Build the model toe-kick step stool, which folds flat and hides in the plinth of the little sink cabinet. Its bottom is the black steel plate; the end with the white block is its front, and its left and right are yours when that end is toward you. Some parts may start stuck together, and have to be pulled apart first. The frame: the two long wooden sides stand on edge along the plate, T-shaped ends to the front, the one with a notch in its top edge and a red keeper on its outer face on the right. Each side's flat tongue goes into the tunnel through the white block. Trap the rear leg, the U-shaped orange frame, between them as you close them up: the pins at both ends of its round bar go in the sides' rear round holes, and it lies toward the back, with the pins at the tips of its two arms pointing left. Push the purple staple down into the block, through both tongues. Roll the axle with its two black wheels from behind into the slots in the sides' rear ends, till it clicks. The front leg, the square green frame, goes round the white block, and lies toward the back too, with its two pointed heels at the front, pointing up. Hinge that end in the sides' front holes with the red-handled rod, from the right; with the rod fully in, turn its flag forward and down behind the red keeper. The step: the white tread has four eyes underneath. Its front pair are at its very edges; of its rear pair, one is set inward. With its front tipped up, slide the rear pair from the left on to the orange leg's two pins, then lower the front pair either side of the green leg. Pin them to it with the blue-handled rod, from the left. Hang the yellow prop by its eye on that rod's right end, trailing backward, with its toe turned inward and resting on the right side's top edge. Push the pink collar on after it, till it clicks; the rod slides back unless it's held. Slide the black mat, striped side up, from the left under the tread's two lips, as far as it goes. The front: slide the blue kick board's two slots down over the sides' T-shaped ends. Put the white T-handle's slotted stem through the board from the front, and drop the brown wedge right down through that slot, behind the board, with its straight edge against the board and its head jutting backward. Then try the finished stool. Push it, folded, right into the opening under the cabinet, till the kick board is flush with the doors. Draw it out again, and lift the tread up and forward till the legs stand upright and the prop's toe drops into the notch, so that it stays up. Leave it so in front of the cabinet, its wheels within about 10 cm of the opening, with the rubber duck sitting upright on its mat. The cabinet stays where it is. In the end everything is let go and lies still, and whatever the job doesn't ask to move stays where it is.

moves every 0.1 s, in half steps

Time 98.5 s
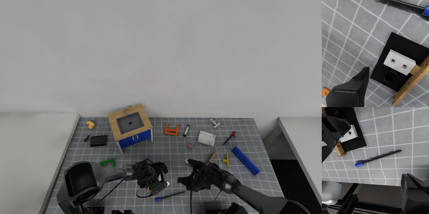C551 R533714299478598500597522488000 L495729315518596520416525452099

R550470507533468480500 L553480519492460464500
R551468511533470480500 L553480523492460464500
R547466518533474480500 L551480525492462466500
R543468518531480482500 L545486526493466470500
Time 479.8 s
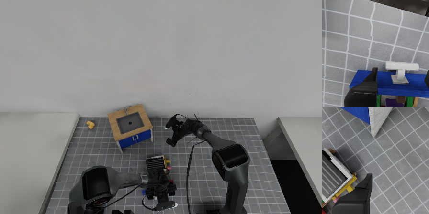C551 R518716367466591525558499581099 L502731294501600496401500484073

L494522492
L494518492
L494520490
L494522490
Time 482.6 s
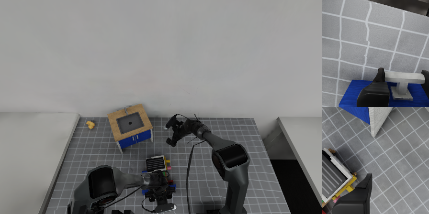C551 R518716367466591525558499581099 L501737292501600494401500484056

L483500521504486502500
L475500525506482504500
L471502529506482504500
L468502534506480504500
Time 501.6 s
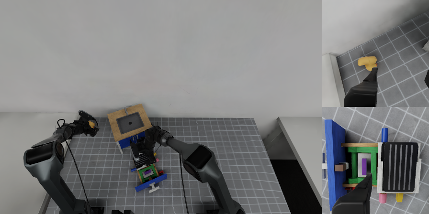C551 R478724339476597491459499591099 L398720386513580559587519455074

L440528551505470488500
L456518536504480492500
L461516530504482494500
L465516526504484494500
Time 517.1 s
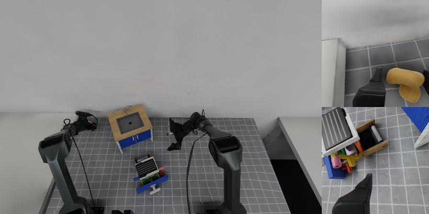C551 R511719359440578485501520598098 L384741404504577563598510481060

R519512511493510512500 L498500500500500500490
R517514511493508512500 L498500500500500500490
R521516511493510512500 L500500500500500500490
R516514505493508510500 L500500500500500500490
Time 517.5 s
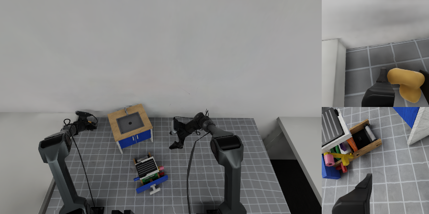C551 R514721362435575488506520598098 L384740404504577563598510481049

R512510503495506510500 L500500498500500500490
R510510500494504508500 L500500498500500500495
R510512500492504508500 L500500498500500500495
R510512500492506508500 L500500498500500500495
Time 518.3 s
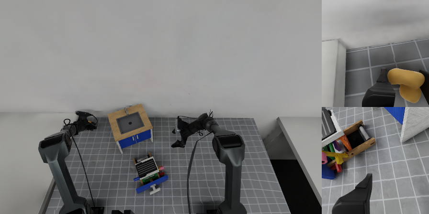C551 R518722365432573491509520597098 L384740404504577564598511481048

R498504490494500504500
R498506490494500504500
R500504490494500504500
R500504492
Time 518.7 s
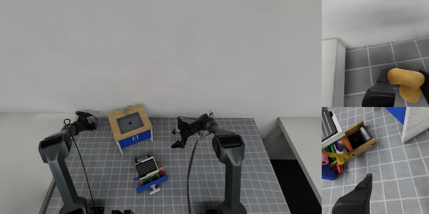C551 R517723364431571490509522597098 L384741404504577563598510481048

R500502494
hold
hold
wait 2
L502484496
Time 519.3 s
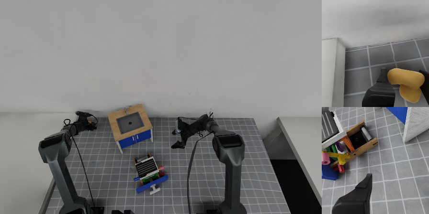C551 R517723364430571489509523597098 L384741403504577563598510481048

L503470490
L505456488
L507448488
L506462494
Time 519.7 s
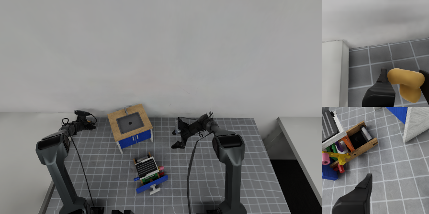C551 R517723364430571489509523597098 L385735401504577563598510481048

L506478498
L504490500
L506494500
L506494502
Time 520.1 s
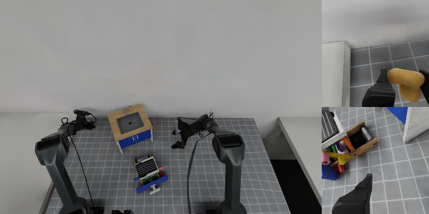C551 R517723364430571489509523597098 L385734401504577563598510481048

L504494502
L504494502
L504494502
L504496502
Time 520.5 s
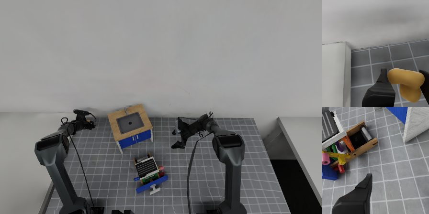C551 R517723364430571489509523597098 L385733401504577563598511481048

L504498502
L504500502
hold
hold
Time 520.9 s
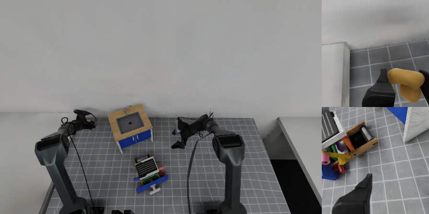C551 R517723364430571489509523597098 L385733401504577563598510481048

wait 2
L503488482498498492500
L508478466497496486500
L513468443493492478500
L514464429491490472500
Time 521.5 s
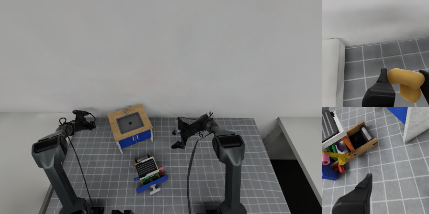C551 R517723364430571489509523597098 L389729396510578562598502482048

L510466423489488471500
L514470419487488473500
L518474417487488473500
L520474415485488473500
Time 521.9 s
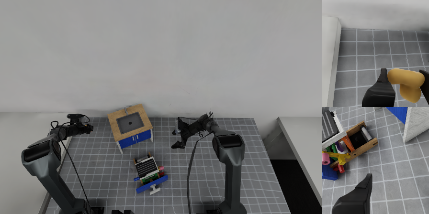C551 R517723364430571489509523597098 L392722383518580558598486488048

L513484441489492481500
L513488441489490483500
L517488433487488481500
L522486419485488477500
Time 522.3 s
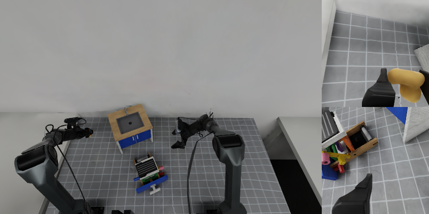C551 R517723364430571489509523597098 L396718373525581554597474494048

L515490439487490483500
L519492439487490483500
L525492433485488481500
L534490422483488477500
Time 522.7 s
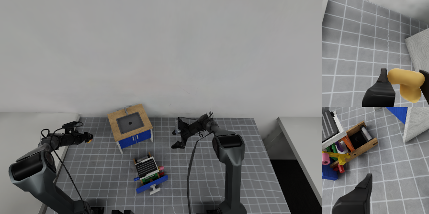C551 R517723364430571489509523597098 L400715363530582549593464502048

L540492422481488475500
L544494422479486473500
L544494428479486475500
L549496431479486475500
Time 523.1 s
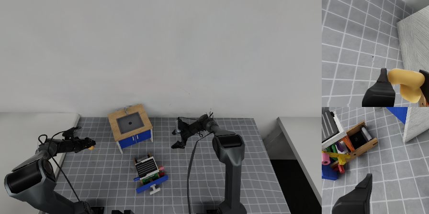C551 R517723364430571489509523597098 L408713351538582543587452512048

L553496433479486475500
L551496439481486477500
L555496441479486475500
L563498443479486475500
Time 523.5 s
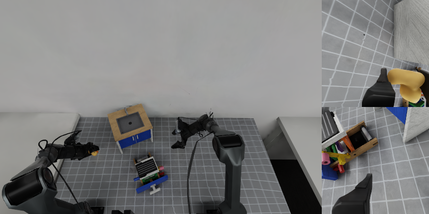C551 R517723364430571489509523597098 L416711341546580538579444525048

L560498449481488477500
L564498449479488475500
L568496449477488473500
L562496457479488475500
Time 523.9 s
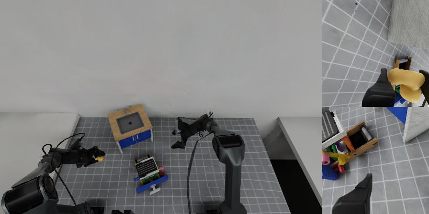C551 R517723364430571489509523597098 L427710333554578532569438536048

L566496457477486473500
L570494458475484471500
L554496467481486477500
L555494471477484477500
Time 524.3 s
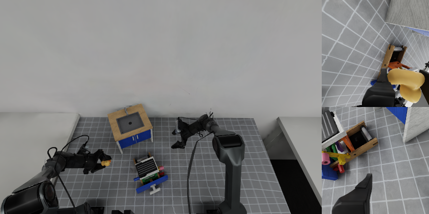C551 R517723364430571489509523597098 L436709326561575526558435549048

L561492471473484473500
L569492471466480470500
L569492473464478470500
L565492479463478472500
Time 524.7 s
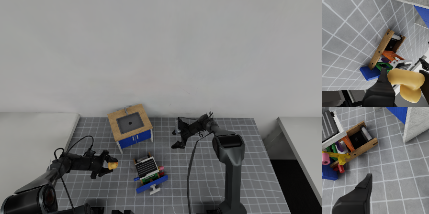C551 R517723364430571489509523597098 L446707322569570520544438565048

L561490485461478474500
L558492491459478476500
L558494495457478476500
L556496501455478478500
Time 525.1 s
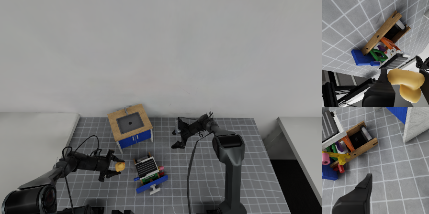C551 R517723364430571489509523597098 L456706320575565513530449581048

L554496507455478480500
L557498513455478482500
L557500513455478482500
L559502513453478484500
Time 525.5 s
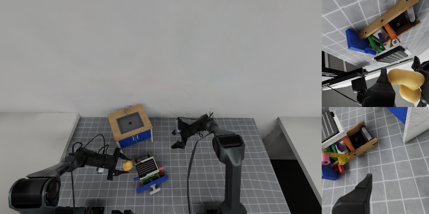C551 R517723364430571489509523597098 L465705321579561507517468593048

L559502511453478486500
L559504509453480488500
L560506507453480488500
L556510507460482492500
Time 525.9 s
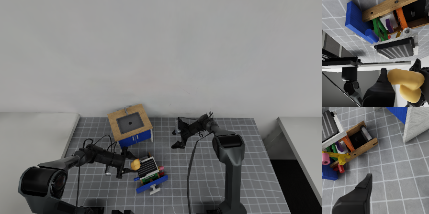C551 R517723364430571489509523597098 L475705321582557500506491599048

L548514506470486494500
L538516508478490497500
L528516509484490499500
L523516511490492500500
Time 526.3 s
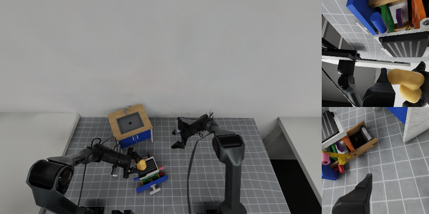C551 R517723364430571489509523597098 L481706321583555496503502600048

L518518509494494500500
L517518511496494500500
L517518511
L516518509
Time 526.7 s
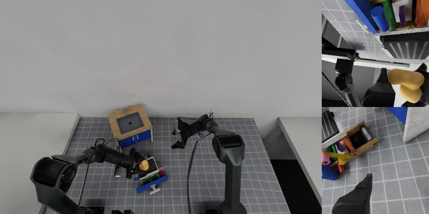C551 R517723364430571489509523597098 L484708321584555497501505600048

L514516509
L508514510
L504512510
L500512510
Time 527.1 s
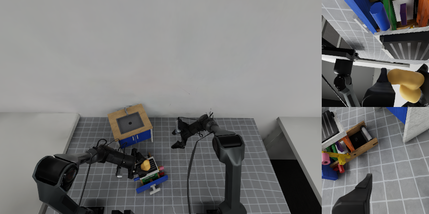C551 R517723364430571489509523597098 L485708321584555497501505600048

L500510508
L500510508
L500510508
L500508508
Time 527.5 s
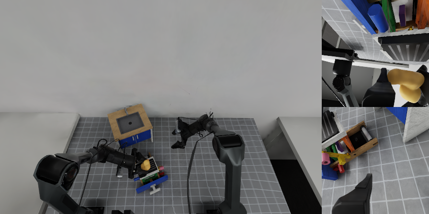C551 R517723364430571489509523597098 L485709322583555497500505600048

L500506504
hold
hold
hold
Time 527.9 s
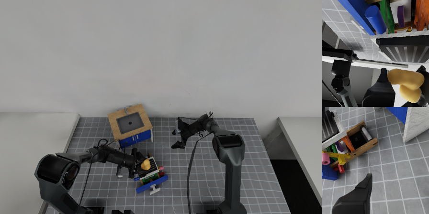C551 R517723364430571489509523597098 L485710322583555498500505600048

hold
L500506498
L498512498
L498516496
L498516496
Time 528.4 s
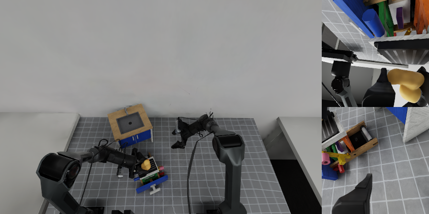C551 R517723364430571489509523597098 L486711323584555498500504600048

L498518494
L496518494
L496516494
L496510494
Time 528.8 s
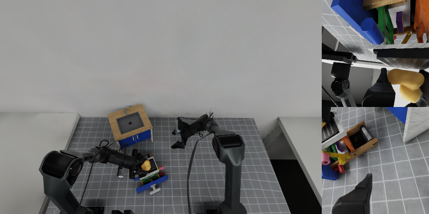C551 R517723364430571489509523597098 L486713323584555498500504600048

L496506494
L496504494
L496504494
L496504494
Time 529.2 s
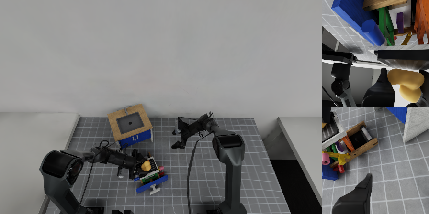C551 R517723364430571489509523597098 L486714322583555498500504600048

L498504496
hold
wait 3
L500502500
L500504500
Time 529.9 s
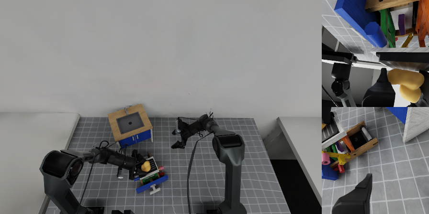C551 R517723364430571489509523597098 L485714322583555498500505600048

hold
hold
hold
hold
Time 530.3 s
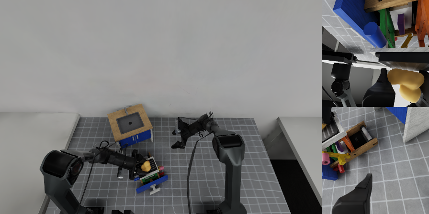C551 R517723364430571489509523597098 L486714322584555498500504600048

L498502498498500500514
L498502498498500500506
hold
hold
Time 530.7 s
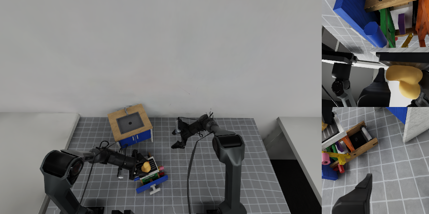C551 R517723364430571489509523597098 L486714322584555498500504600055

hold
hold
hold
L500502498498500500508
L500502498498500500508
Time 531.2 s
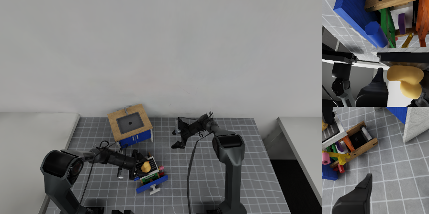C551 R517723364430571489509523597098 L486714322584554497500504600060

hold
hold
hold
hold
L500502500500500502523
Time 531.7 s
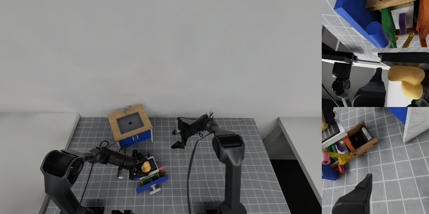C551 R517723364430571489509523597098 L486714322584554497500505600068

L500502500500500502523
L498502502500500502510
L498502502
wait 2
L498502504
L498502504
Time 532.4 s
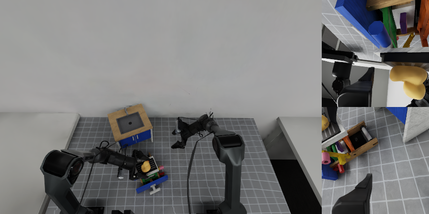C551 R517723364430571489509523597098 L486714321584554497500505600084

L484490503
L472480501
L462472502
L460464500
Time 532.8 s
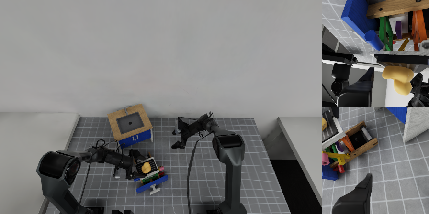C551 R517723364430571489509523597098 L480714323582558497498507600084

L460456496510506498500
L460452492518510495500
L461458488528518497500
L461466484536524500500
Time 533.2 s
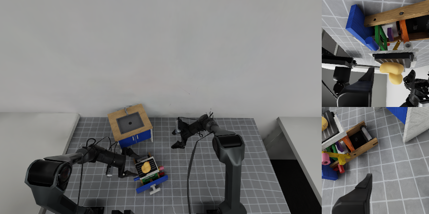C551 R517723364430571489509523597098 L472711323579561501500499600084

L463472484544526502500
L463474486546528502500
L463476488548528504500
L461476490548528506500
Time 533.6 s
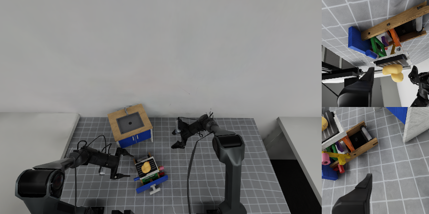C551 R517723364430571489509523597098 L464709322577564505512478597084

L465478490546526506500
L470480492540524504500
L476482491534520502500
L488482493526516499500
